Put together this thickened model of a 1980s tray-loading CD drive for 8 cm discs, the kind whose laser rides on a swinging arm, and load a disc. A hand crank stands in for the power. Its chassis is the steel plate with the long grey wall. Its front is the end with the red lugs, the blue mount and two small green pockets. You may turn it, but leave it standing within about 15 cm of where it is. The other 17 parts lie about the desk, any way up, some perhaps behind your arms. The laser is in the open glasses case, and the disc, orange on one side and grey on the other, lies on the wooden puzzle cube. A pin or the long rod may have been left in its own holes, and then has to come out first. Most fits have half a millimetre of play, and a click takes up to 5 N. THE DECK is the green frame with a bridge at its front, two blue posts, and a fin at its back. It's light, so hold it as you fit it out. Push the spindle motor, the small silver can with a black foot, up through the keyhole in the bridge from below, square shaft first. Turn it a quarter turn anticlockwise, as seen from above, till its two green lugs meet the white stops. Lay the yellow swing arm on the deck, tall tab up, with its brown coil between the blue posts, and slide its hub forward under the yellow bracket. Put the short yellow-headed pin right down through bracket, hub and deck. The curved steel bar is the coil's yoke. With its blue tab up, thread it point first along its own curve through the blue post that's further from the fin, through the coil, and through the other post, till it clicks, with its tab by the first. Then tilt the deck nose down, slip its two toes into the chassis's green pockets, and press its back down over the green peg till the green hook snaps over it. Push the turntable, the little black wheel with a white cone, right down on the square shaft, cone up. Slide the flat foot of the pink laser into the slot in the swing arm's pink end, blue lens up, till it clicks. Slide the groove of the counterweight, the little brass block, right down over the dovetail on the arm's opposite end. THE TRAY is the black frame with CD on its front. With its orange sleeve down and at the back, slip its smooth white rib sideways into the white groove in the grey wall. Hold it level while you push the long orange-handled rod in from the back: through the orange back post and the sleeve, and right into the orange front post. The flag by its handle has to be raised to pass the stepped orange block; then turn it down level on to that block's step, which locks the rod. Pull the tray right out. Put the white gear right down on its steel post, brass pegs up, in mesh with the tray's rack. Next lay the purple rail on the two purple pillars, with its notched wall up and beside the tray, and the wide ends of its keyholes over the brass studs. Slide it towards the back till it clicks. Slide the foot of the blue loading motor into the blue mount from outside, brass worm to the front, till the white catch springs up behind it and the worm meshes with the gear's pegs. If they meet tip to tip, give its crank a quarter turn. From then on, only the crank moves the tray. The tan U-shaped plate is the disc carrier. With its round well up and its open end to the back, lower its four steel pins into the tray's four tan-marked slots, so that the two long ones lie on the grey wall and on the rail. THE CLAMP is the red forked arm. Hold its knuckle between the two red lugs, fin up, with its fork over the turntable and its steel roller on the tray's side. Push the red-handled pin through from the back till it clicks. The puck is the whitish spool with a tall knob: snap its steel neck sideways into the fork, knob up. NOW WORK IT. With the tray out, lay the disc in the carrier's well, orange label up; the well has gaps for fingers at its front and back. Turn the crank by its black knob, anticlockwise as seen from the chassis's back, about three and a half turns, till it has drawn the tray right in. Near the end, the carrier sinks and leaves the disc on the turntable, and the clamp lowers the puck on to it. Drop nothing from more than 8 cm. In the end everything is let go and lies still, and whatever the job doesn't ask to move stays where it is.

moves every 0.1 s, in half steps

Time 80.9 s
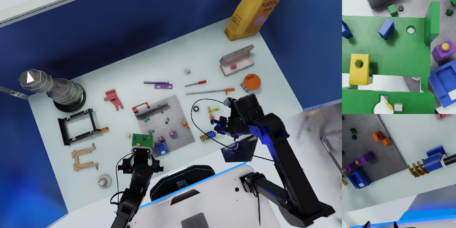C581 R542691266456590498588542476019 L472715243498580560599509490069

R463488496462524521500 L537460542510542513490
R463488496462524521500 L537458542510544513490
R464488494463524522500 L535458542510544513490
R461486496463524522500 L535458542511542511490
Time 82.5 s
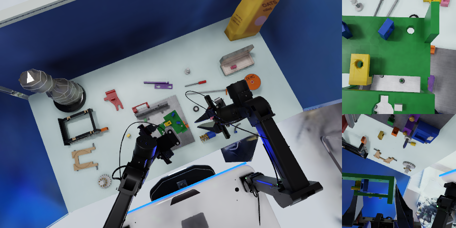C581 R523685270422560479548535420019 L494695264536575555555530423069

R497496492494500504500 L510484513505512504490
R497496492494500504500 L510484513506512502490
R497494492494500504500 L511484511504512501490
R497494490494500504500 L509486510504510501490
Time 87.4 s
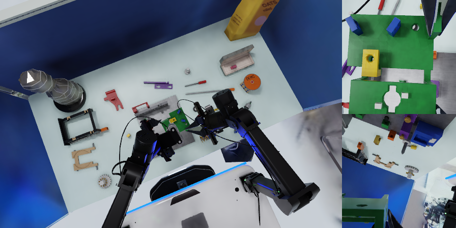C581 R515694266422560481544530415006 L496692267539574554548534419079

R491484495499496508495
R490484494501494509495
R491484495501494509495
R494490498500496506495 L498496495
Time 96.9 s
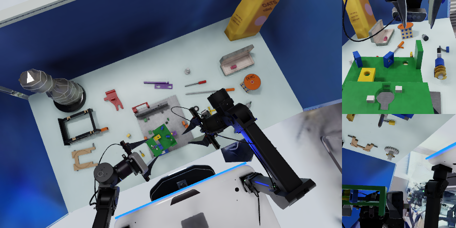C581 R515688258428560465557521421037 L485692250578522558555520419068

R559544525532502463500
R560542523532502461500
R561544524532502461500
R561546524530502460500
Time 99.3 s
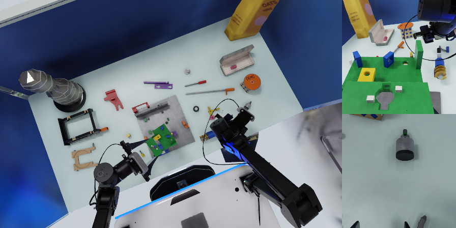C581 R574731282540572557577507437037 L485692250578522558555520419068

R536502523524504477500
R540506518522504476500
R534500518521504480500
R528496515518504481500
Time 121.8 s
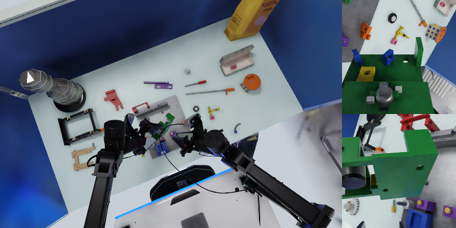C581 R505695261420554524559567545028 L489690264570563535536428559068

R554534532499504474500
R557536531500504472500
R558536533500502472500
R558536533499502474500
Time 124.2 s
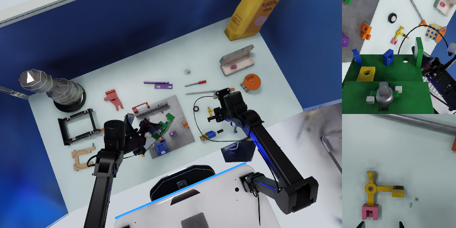C581 R555726289485595527595507529028 L489690264570563535536428559068

R518510509499500491500
R514506508500502494500
R511502504
R507502503
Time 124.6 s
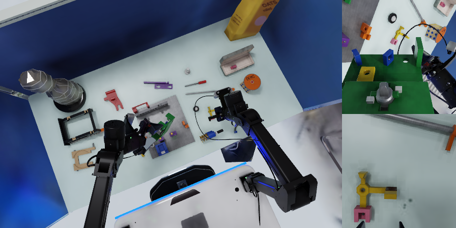C581 R557727290487595527596505529028 L489690264570563535536428559068

R506502502
R506502502
R506502502
R504502501
hold
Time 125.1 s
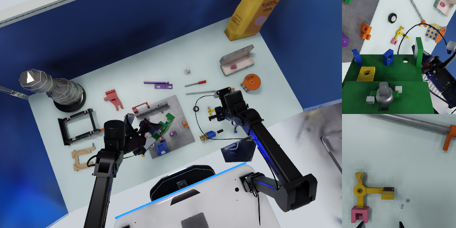C581 R557727290488595527596504528028 L489690264570563535536428559068

hold
hold
R499510504
R499522508
R498534512
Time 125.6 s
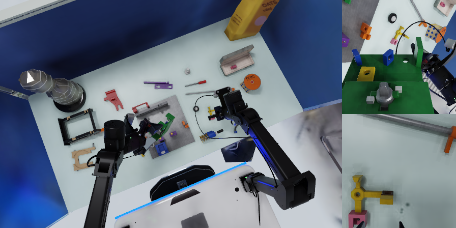C581 R557729291488596527596504528028 L489690264570563535536428559068

R498536512
R496528509
R497522507
R497520507
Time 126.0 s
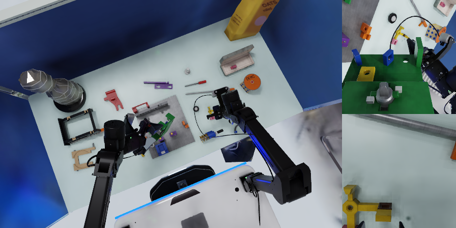C581 R557734293488596527596504528028 L489690264570563535536428559068

R498520506
R499516504
R499516504
R499516504
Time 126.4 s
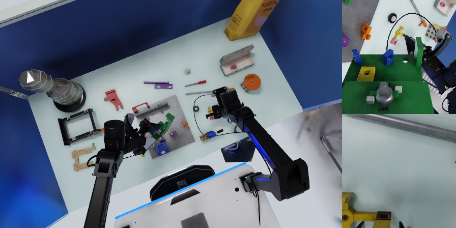C581 R556737294488596527596504528028 L489690264570563535536428559068

R499516504
R497510501
R500506500
hold
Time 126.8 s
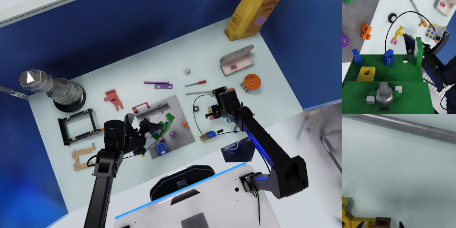C581 R556739295488595527596504528028 L489690264570563535536428559068

R501502498498500499472
R501502498498500499472
R499502497500500500485
R499502497499500502487
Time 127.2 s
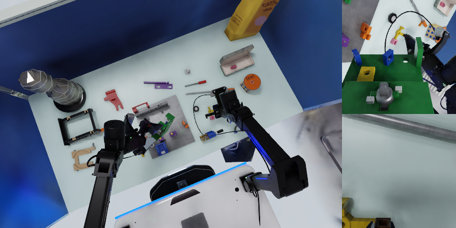C581 R556739295488596527596504528014 L489690264570563535536428559068

R501502498500500500487
R499502497500500500487
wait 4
L503504503507504505490
L505506504514508508490
L509508505525514514490
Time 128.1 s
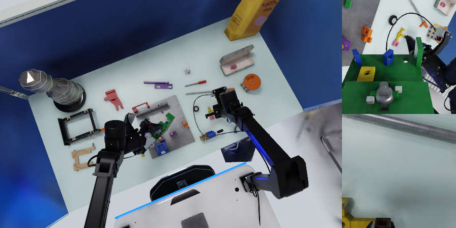C581 R556739295488595527596504528014 L489691264569563535540426555068

L512508507533518519490
L513508510537520521490
L513508511539522522490
L511508511539522522490
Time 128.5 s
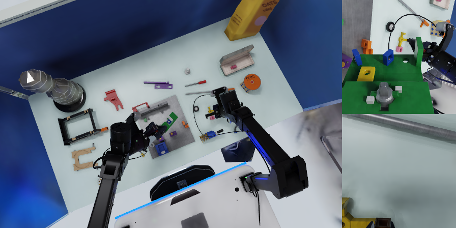C581 R556739295488595527596504528014 L491693265566564539553423536068

L511506511539520522490
L513506511539520522490
L512506513541520522490
L512506513541522522490
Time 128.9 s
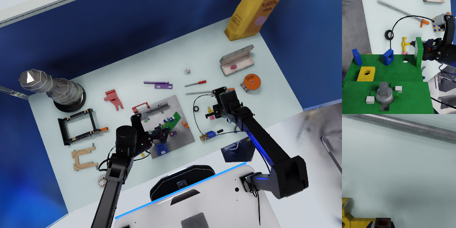C581 R556739295488595527596504528014 L494696266563563545567427508068

L512504513541520520490
L512504513541520520490
L512504513541520520490
R500486500 L512504513541520522490
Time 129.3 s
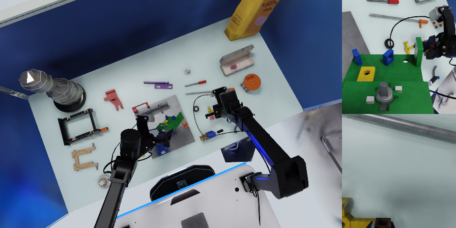C581 R556739294488595527596504528014 L496698267562560551575436483068

R500470500 L514502514541520522490
R496444499500498500490 L514500514541520522490
R490420505 L512502513541520520490
R490442503 L508498512529514513490
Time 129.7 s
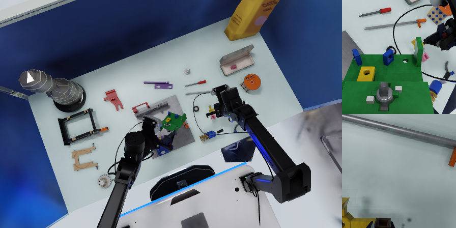C581 R555730295488595527596504529014 L498700268561556556579452462068

R486446499501494503490 L508496512525512512490
R479438494499492502490 L508498512525512512490
R472424500502490505490 L509502510527512513490
R469424497502490505490 L509502510526512515490
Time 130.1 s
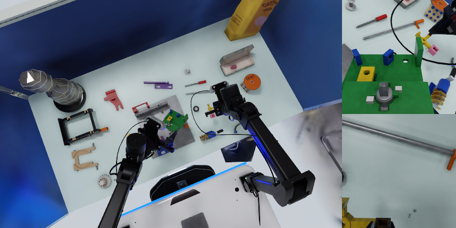C581 R552720295486595527594504533014 L499700269562553558578464450068

R468424494500488504490 L509502510526512515490
R464420493500488504490 L511502511527512513490
R476446495500492504490 L507502509520508510490
R477450493499492504490 L506500511520508510490
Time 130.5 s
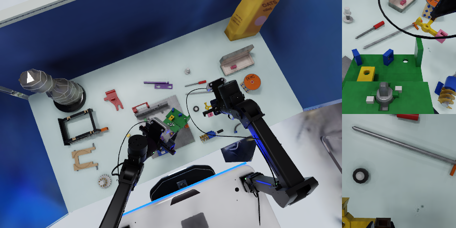C581 R547708294483595527592505538014 L500701269562550560577476440068

R472440494499490504490 L506504511523510511490
R464422494502488505490 L509506510525512512490
R475450492499490504490 L510504508518508509490
R473454492499490504490 L510502508520510510490
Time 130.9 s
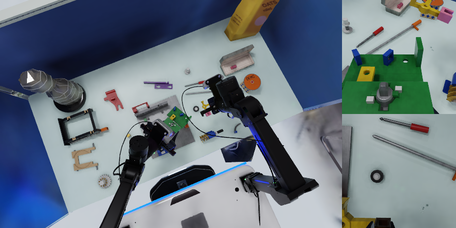C581 R542697294480594527590507543014 L501702270563547562574488433068

R464446493499486504490 L511504511525512512490
R460440493502486505490 L509508510525512514490
R446464490500482506490 L512504509525514512490
R432486488500476506490 L512502509527514513490
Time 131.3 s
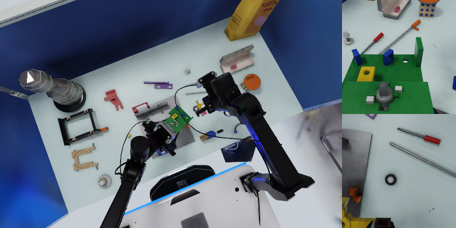C581 R536690294477594526587507550014 L502703271564544563569502428068

R443494491500480506490 L510502506520510510490
R452506492502482507490 L507500505511506504490
R456512498503486508490 L505498504506502500490
R452518496503484508490 L505500504
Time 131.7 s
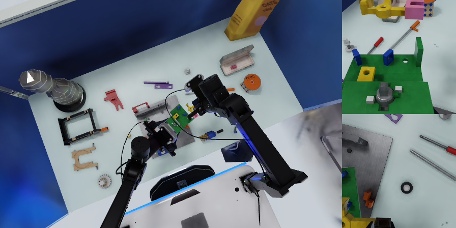C581 R525693292472593522579510560014 L503704271565542563566510425068

R457514496502486507490 L503500503
R466508500502490507490 L503498503
R474506501502492505490 L503498503
R480506501502492505490
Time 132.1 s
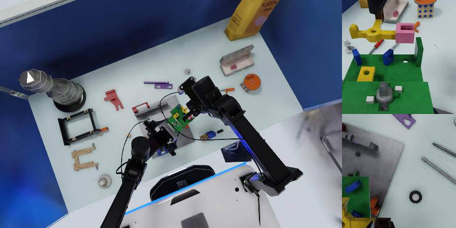C581 R520696291469593521576511564014 L503704271565541564566511425068

R481506499502494505490
R483506500502494505490
R481504499502494505490
R483502500502494505490
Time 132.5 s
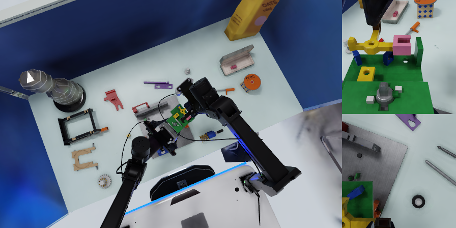C581 R519699291468592521574511566014 L504704271565541564566511425068

R486502499500496504490
R489498500
R491494501
R492492499
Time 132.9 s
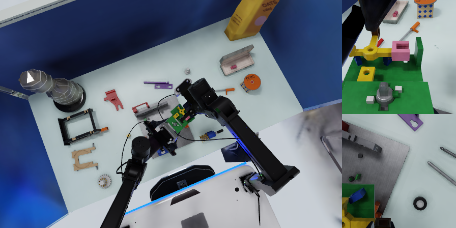C581 R518700291468593520574511567014 L504704272565541564566511425068

R492490499
R494490500
R494490500
R496492500
R497494501
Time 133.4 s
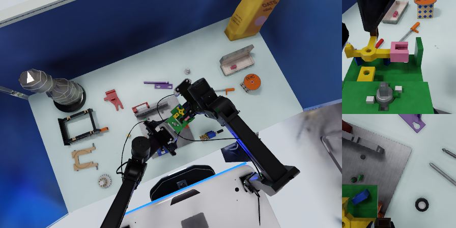C581 R517699291467592520573512567014 L504704272565541564566511425068

R497496501
R497496501
hold
hold
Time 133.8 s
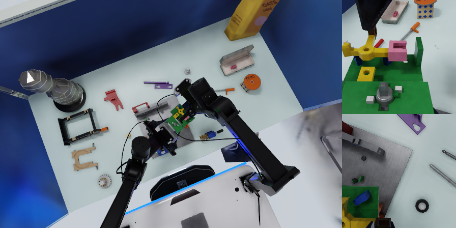C581 R517699291466592520573512567014 L504704272565541564566511425068

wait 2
R499508497500498500490
R499516497
R497520497498496499490
R496516499
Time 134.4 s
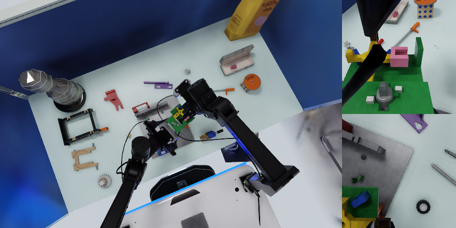C581 R516701291466592520572512568014 L504704272565541564566511425068

R496516499
R499522497
R498520499
R498512499
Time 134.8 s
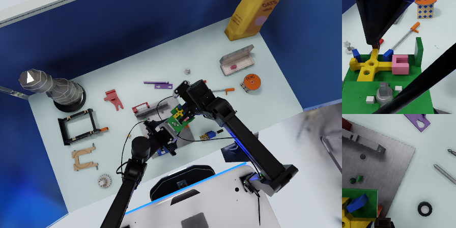C581 R516704291466592519572513568014 L504704272565541564566511425068

R498506499
R501504498
R500504500
R501504498
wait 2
